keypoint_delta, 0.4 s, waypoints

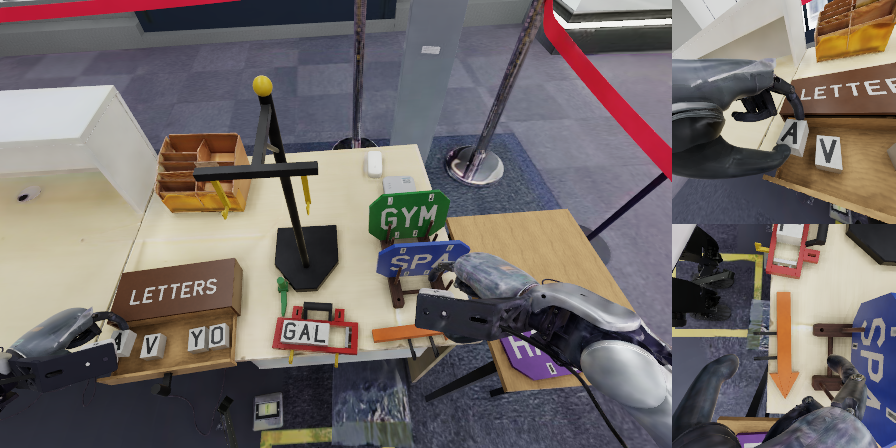R 155 468 174, -32 95 -1, -10 -2 99, 77, tips 72 58 132, 64 161 132, 38 110 68, 21 117 74, -1 120 70. L -425 564 137, 31 95 2, 6 0 -100, 33, tips 54 -107 132, 45 -158 139, 17 -115 74, -1 -124 83, -22 -128 77. Camera 638, -3 82 58, 100 3 0

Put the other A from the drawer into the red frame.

R499500501501501495500501504t500501500i500500500 L508497501502498531506498465t500500500i500500500r500500500l500500500
